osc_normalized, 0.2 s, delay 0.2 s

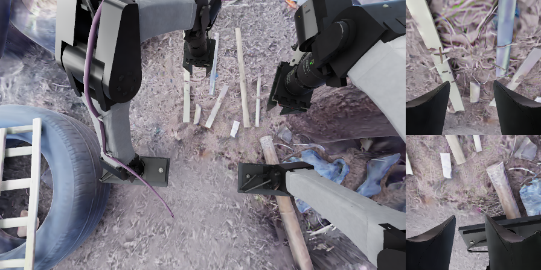R 197 -190 230, 13 -4 -99, -23 -97 1, 36. L 379 43 101, 15 -2 -99, -7 -100 0, 55. Camera 45 -15 639, 16 5 -99, 6 -100 -4

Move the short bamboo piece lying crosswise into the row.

[0.000, 0.000, 0.000, 0.000, 0.000, 0.000, 0.15, 0.042, 0.057, -0.011, 0.001, 0.010, 0.044, -0.27]
